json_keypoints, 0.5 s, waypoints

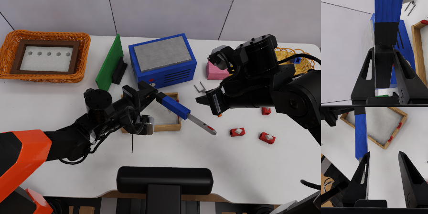R 284 -98 230, 31 53 -79, 62 -74 -26, 35. L 327 31 150, 65 -71 -27, -40 -3 -91, 22. Camera 18 8 744, 41 0 -91, 4 -100 2
{"right": {"points": [246.0, -162.2, 324.3, 266.5, -77.5, 237.3, 300.6, -118.8, 222.9]}, "left": {"points": [249.2, 116.1, 182.1, 318.7, 30.1, 131.0, 335.7, 31.3, 169.4]}}

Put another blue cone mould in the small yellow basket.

{"right": {"points": [228.6, -132.0, 307.9, 242.3, -44.0, 222.7, 279.7, -83.2, 206.9]}, "left": {"points": [249.2, 116.1, 182.1, 323.1, 30.4, 141.0, 331.2, 30.9, 159.3]}}
